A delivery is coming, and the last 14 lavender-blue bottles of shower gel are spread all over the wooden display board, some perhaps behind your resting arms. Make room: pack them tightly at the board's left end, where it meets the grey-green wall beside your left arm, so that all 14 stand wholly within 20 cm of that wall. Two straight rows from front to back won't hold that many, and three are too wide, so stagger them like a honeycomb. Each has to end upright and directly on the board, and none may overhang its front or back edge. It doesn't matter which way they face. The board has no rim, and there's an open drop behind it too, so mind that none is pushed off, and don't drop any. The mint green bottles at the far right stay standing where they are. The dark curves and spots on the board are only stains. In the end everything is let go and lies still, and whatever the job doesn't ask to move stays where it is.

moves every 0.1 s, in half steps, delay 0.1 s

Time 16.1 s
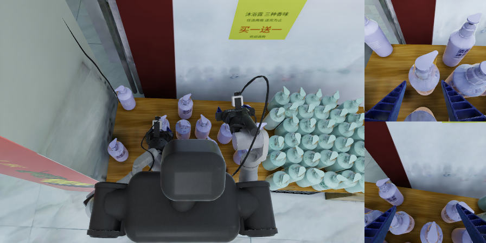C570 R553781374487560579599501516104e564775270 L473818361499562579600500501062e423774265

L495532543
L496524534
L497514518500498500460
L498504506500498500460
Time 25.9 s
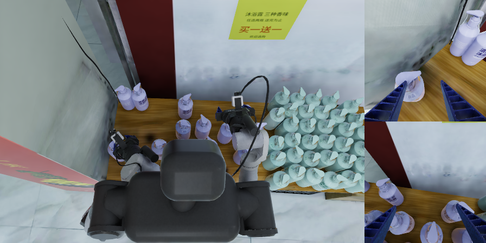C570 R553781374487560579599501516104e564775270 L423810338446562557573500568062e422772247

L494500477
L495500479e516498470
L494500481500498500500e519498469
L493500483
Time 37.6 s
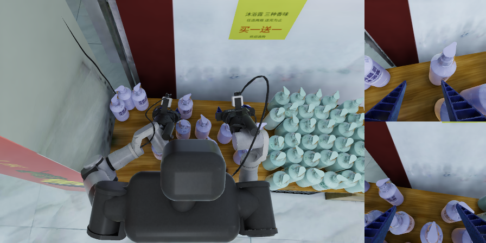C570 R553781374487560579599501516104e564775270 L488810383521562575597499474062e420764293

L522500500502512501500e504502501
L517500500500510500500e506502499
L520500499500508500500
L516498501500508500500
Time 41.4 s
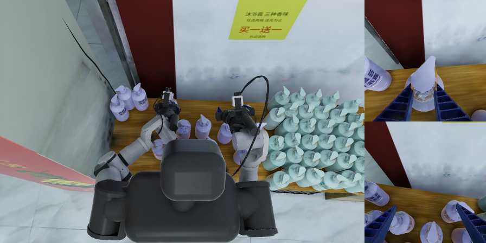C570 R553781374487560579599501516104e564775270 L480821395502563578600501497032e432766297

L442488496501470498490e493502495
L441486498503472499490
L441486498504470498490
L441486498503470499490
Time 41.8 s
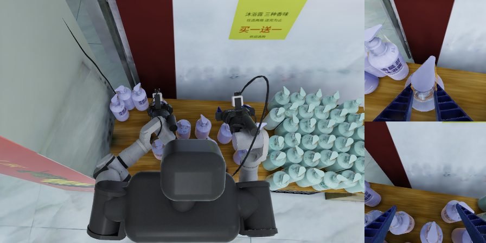C570 R553781374487560579599501516104e564775270 L466821393485563576598501519032e432767295

L440488500503470499490
L437488500504468501490
L435492499504468501490
L438494501503470499490e495492514
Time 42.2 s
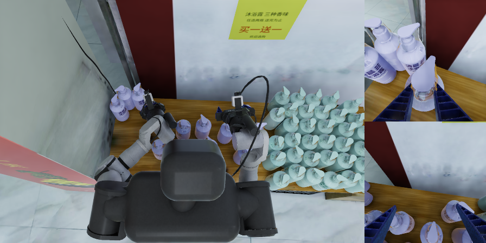C570 R553781374487560579599501516104e564775270 L455820392469563572592501539032e433768294

L462492503503482499490e491490516
L468490507503486502490
L468492507503484499490
L461492507503484502490
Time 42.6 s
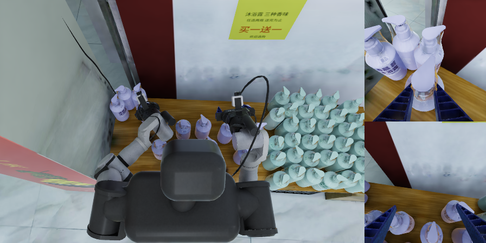C570 R553781374487560579599501516104e564775270 L446821391459563566585500552032e433767296

L473490508503488502490
L480492508503490499490
L482492509503490499490e494490515
L482494509503492499490e493488517
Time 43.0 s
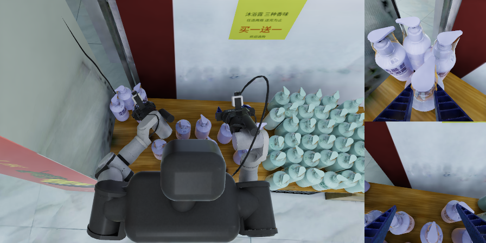C570 R553781374487560579599501516104e564775270 L440822391453563562580500561032e434766297

L484492509503494502490
L487492508503494502490
L490490508503494502490
L487490508504494501490
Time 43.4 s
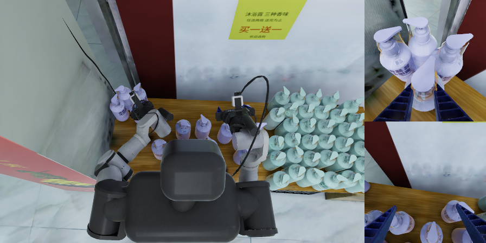C570 R553781374487560579599501516104e564775270 L438823391450563560577501563032e433765299

L487490508503496499490
L492490509e493492510
L496490509e493492510
L499488509
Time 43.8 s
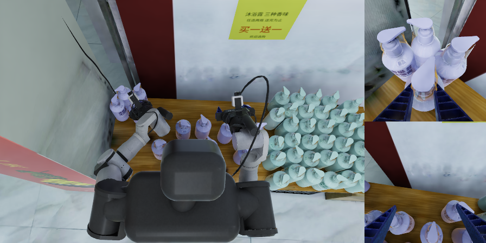C570 R553781374487560579599501516104e564775270 L436823391449563559576501565032e433764300

L500490507
L498490506
L498490506
L499492504
L501494503
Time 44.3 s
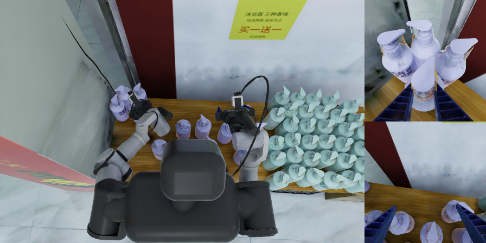C570 R553781374487560579599501516104e564775270 L436822391449562559576501565032e433764300

L501496503
hold
hold
hold
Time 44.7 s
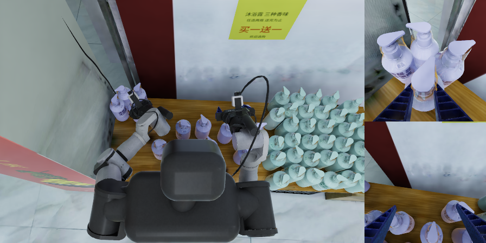C570 R553781374487560579599501516104e564775270 L436821392449562559576500565032e433764300

hold
L488502504
L480504508
L477508509
L488506504
L491504503
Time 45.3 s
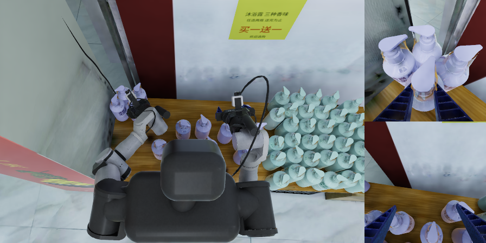C570 R553781374487560579599501516104e564775270 L432822393448562559576500565032e431763300

L492506504
L489506505
L489506505
L493504503
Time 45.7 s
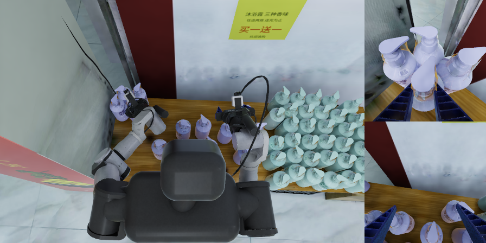C570 R553781374487560579599501516104e564775270 L430823394449562559576500565032e431763301

L497506501
L497508501
L497508501
L500504500
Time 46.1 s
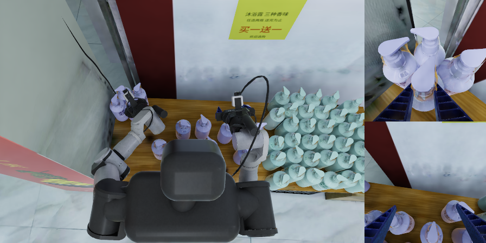C570 R553781374487560579599501516104e564775270 L430824394449562560576500565032e430763301

hold
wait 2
L503502499500500500523
L503502499500500500523
L501502498500500500518
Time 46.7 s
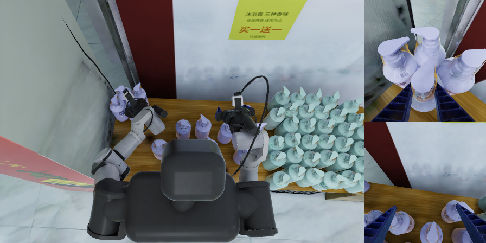C570 R553781374487560579599501516104e564775270 L430823395448561560576500565043e431763301

L500508493
L499508494
L499504497
L499504497
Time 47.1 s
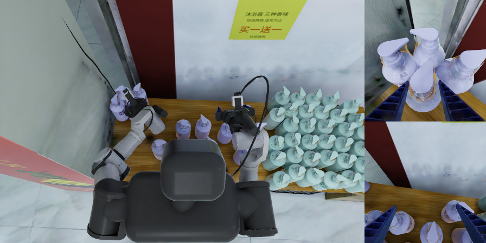C570 R553781374487560579599501516104e564775270 L430823395449561560576500565053e430763300

L515484481
L531466463
L542452456
L543448452
L541452458500510500500
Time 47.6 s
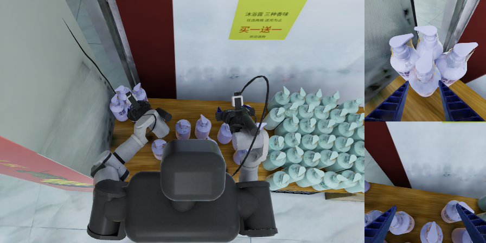C570 R553781374487560579599501516104e564775270 L436816387448562559575501566053e429765297

L537458465501520498500
L526472462500528500500
L524484461500536500500
L522494457500538500500
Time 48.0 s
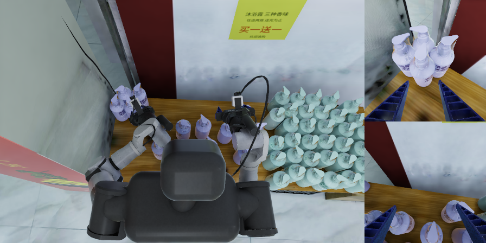C570 R553781374487560579599501516104e564775270 L442809379458562567585500553053e422766291

L520498453500536500500e443500439
L521500449500536500500e444494437
L519500448501536498500
L521502444500538500505
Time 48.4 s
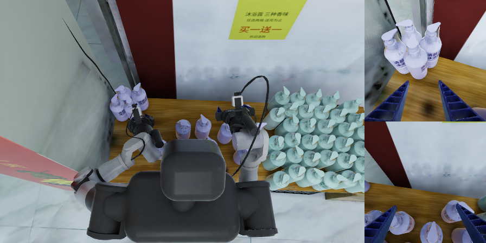C570 R553781374487560579599501516104e564775270 L447809370478561576596500528053e410764280

L522502440500538500505
L523502438498536499500
L523502435498536499500
L523500435500534500500
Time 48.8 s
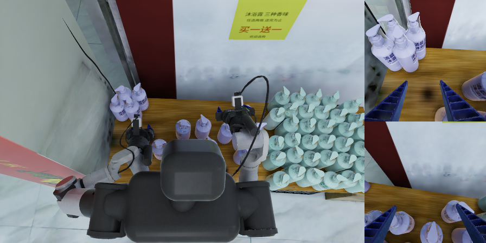C570 R553781374487560579599501516104e564775270 L451809358500562579600500501057e397757270

L521502434499532502500
L524504434499530502500
L523502435500528500500e475466456
L522504433498526499500e480470455
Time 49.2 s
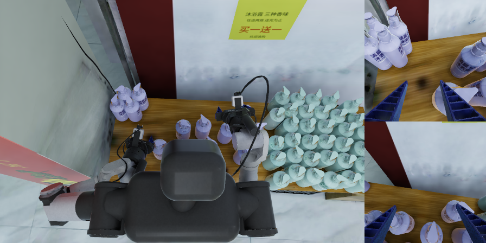C570 R553781374487560579599501516104e564775270 L457809342520562576597500475057e388748262

L519502438500520500500
L511500464500512500500
L511502466497508501505
L513500463500508500505
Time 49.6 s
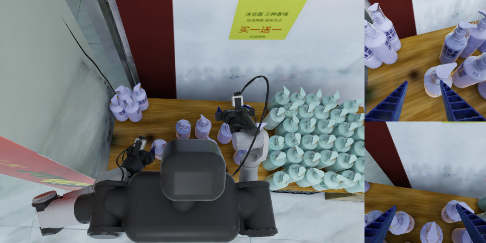C570 R553781374487560579599501516104e564775270 L460810334527562574594500466058e385743256

L514502461500510500500
L507502473500506500500
L506500480
L508500478500502500500
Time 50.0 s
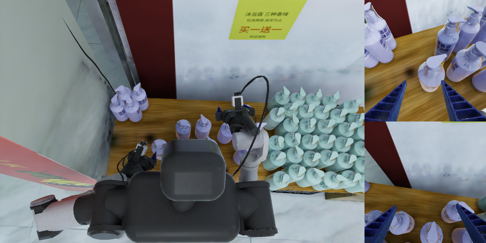C570 R553781374487560579599501516104e564775270 L462810327531561573592500461062e384742252

L508500481
L506500485
L505500486500502500500
L504500488
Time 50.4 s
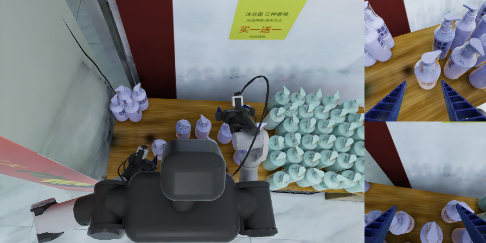C570 R553781374487560579599501516104e564775270 L463810325531561573592500460062e385742250

L504500488
L506500487500502500500
L506500492
hold
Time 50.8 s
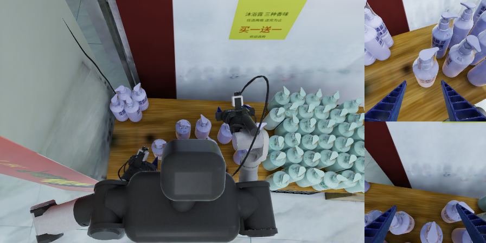C570 R553781374487560579599501516104e564775270 L463810322532561572592500460062e385742248

hold
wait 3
L507514517
L515530535
L517538546
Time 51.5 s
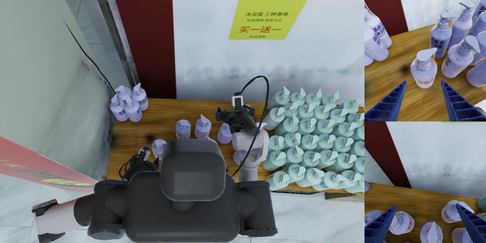C570 R553781374487560579599501516104e564775270 L465812324532561572591500459062e386744250

L519540547
L518540549
L516540547
L512532540
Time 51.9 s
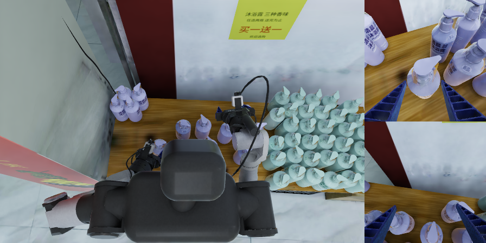C570 R553781374487560579599501516104e564775270 L470821335532561572591500459062e392753257

L510526531
L506514516499500502460
L501506506499500502460
L496502502500500500460
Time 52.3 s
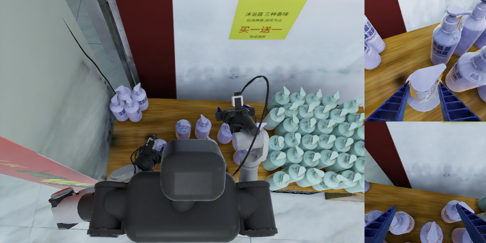C570 R553781374487560579599501516104e564775270 L471824338532562572591500459041e394756260

L497500501500500500467
L497500501500500500467
L497502501500500500467
L492488504500498500490
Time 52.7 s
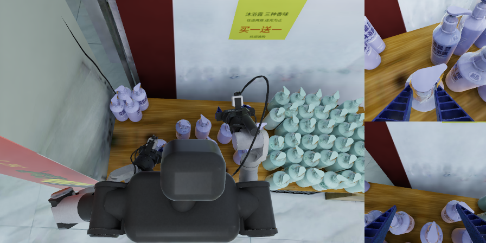C570 R553781374487560579599501516104e564775270 L471824339533562572591500459034e394756260

L489472509500496500490
L469468527502482501490
L458466546504472498490
L450478551504466498490
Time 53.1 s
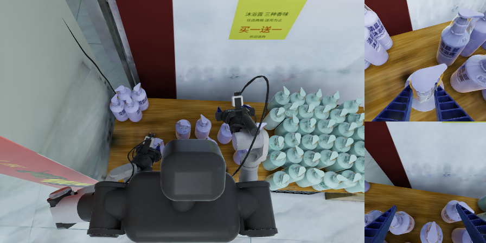C570 R553781374487560579599501516104e564775270 L464821342523563574596500470033e395756260

L451486549503466499490e528528488
L449490550504466501490e531530490
L443490551504464501490
L443490551503464499490
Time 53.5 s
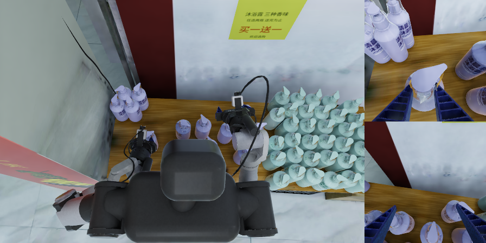C570 R553781374487560579599501516104e564775270 L455821349505563577600500493033e399760259

L445488552504464498490
L445486552504464501490
L443488551504464501490
L444488553504464501490
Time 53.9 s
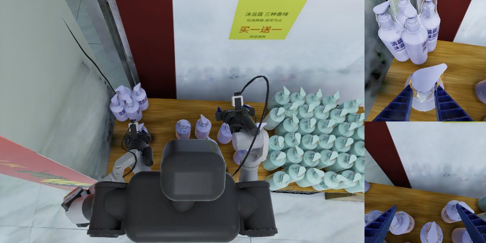C570 R553781374487560579599501516104e564775270 L442821359482563575597500523033e406766263

L443490551504466501490
L466488535504480501490
L472492530504482501490
L468494532504480501490
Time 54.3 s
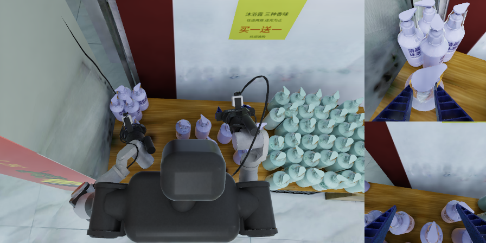C570 R553781374487560579599501516104e564775270 L434821365469563571592500540033e412769269

L463490535503480502490
L473490525503486502490
L481492521504490501490e518506510
L482494519504490501490
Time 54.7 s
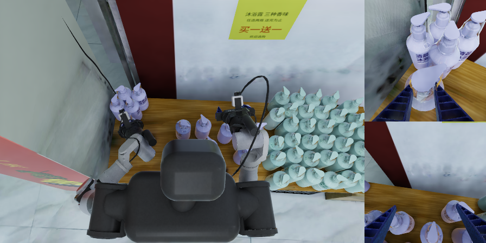C570 R553781374487560579599501516104e564775270 L428822369461563567587501550033e415770272

L481492521504490501490
L485490519504492501490
L486490517504492501490
L487490515502492501490
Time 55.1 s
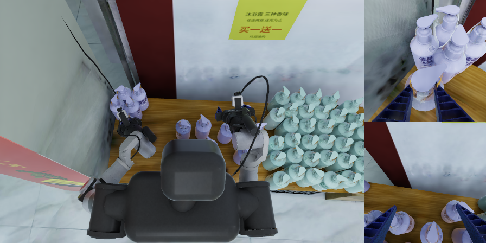C570 R553781374487560579599501516104e564775270 L426823371457563565584500555033e417771274

L489490516502494501490
L488490518504494501490
L491490513
L495488511
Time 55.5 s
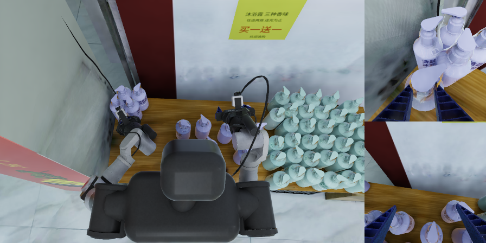C570 R553781374487560579599501516104e564775270 L424823372454563563581501558033e419771275

L498488511
L498488511
L498488511
L500490507
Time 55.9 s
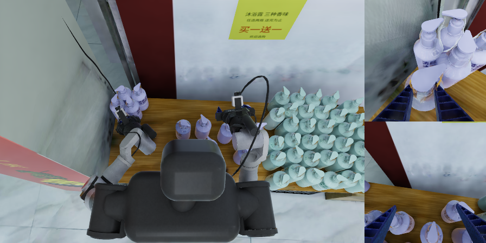C570 R553781374487560579599501516104e564775270 L423822373454562563581500559033e419771276

L499494504
L501496503
hold
hold
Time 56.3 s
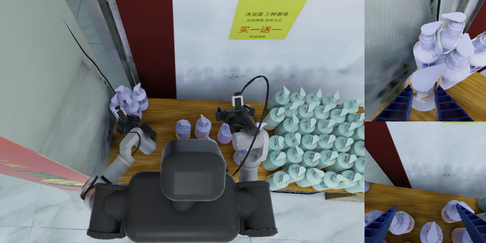C570 R553781374487560579599501516104e564775270 L423822373454562564581500559033e419771276

hold
L492502509
L484504513
L478504511
L484504506
L488506506
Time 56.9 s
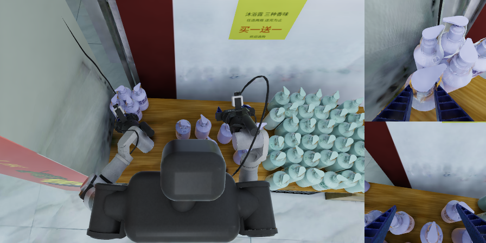C570 R553781374487560579599501516104e564775270 L421822375454562564581500559033e418770277

L490506508
L488506506
L488506506
L492506502
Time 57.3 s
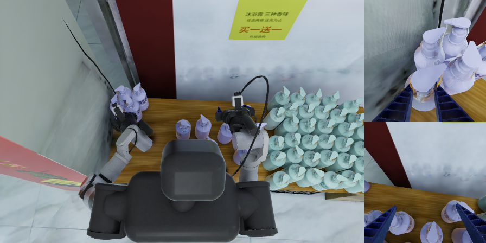C570 R553781374487560579599501516104e564775270 L419822377454562564581500558033e418770278

L493506500
L494510501
L496508499
L497504501
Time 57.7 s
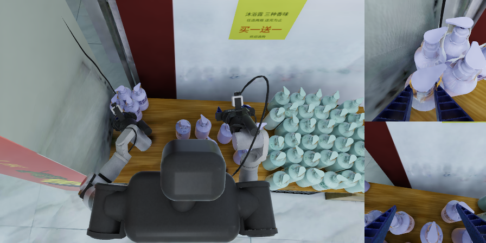C570 R553781374487560579599501516104e564775270 L418823377454562564581500558033e417770278

hold
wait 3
L499502497498500499521
L499502497498500499521
L498500499499500502517
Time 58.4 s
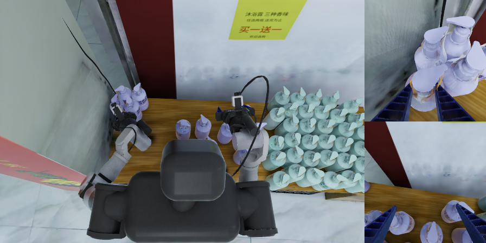C570 R553781374487560579599501516104e564775270 L418823378454562564581500559043e417769278

L500508493
L502508494
L502506494
L501504496
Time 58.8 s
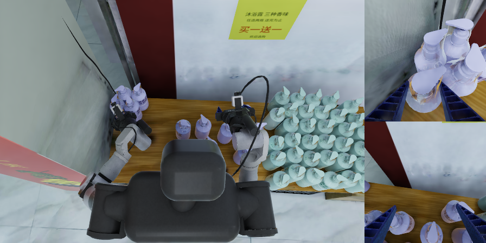C570 R553781374487560579599501516104e564775270 L418823378454562564581500559053e417770278

L516484477
L530462457
L541436458501508498500
L544422460501516498500
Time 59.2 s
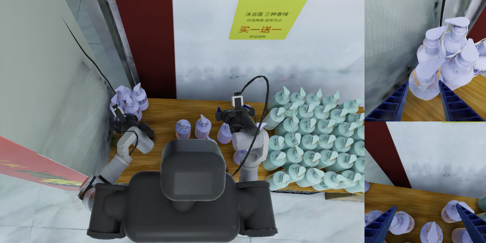C570 R553781374487560579599501516104e564775270 L423816371455562564582501557053e416770275

L555444470501522498500
L566474478501524498500
L568492479501522498500
L567496481500522500500e512508482
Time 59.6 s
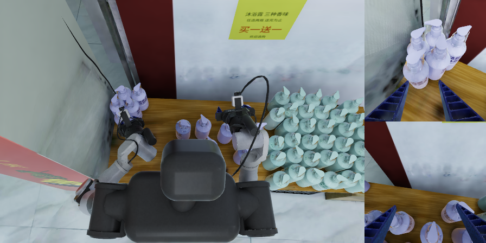C570 R553781374487560579599501516104e564775270 L434809366465562570589500545053e414770271

L569500482500522500500e514510483
L571500481501522498500
L570500480501522498505
L570500480501522498505
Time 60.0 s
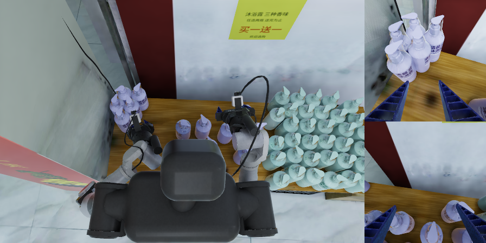C570 R553781374487560579599501516104e564775270 L448809362476562575595500530054e416771268

L571500481500522500500
L571500481500522500500
L570498483501522498500
L570498483501522498500
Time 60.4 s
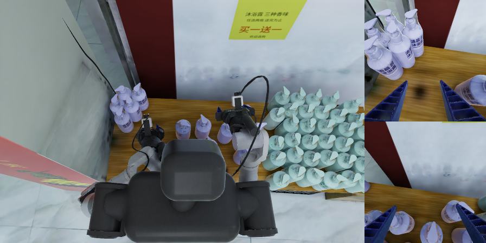C570 R553781374487560579599501516104e564775270 L462809358488562577599500515058e418772268

L570498483502524501500
L570498483502524501500
L570498483501522498500e518508495
L569498482501522498500e519508496
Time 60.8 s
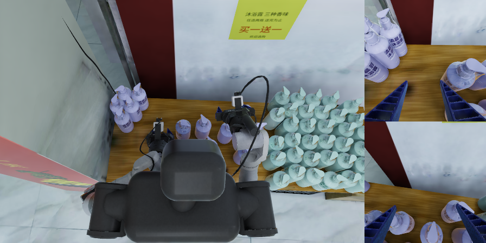C570 R553781374487560579599501516104e564775270 L478809354503562579600500496058e420773268

L538502487500512500500
L533502491500510500505
L540500491500512500505
L541500490501514498500
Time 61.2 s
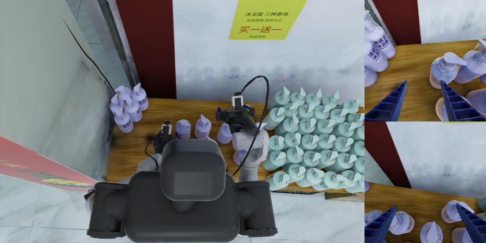C570 R553781374487560579599501516104e564775270 L487810351511562578599500486062e423773268

L526498494501508498500
L521500495500506500500
L521500495500506500500
L518500495500506500500
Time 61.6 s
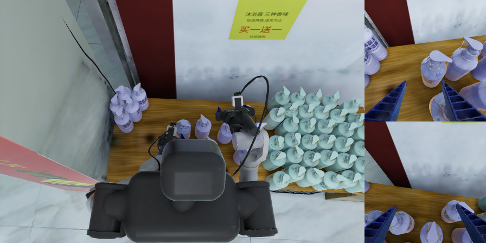C570 R553781374487560579599501516104e564775270 L492810349515562577598500481062e424774269

L517500497500506500500
L516500499
L514500497502504501500
L514498497502506501500
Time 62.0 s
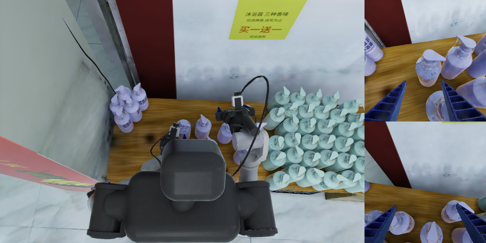C570 R553781374487560579599501516104e564775270 L495810349517562577598500478062e425774269

L514498497
L508498498
hold
hold
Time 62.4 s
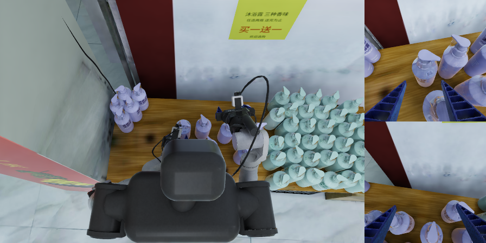C570 R553781374487560579599501516104e564775270 L497810348519562576597500476062e426774270

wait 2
L505516521
L510532538
L508538549
L509538550
